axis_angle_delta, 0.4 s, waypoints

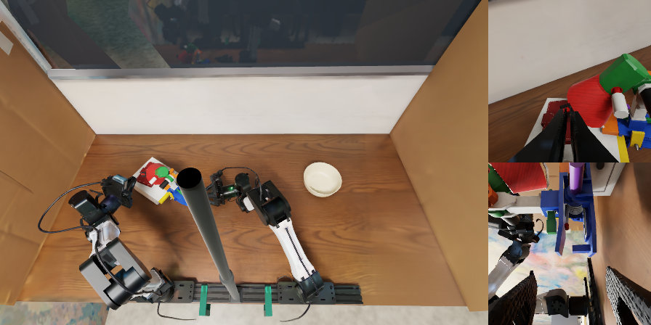R 346 148 92, -26 97 2, 2 3 -100, 65. L 347 384 235, 92 -34 -19, -37 -91 -17, 2. Camera -91 -44 1017, 55 2 -83, 1 -100 -1

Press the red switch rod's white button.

right position: 0.0 0.0 0.0; rotation: -0.67 0.68 -0.30 0.1; gripper: 6.6
left position: -2.6 -3.9 -2.5; rotation: -0.81 -0.09 -0.58 14.2; gripper: 0.2
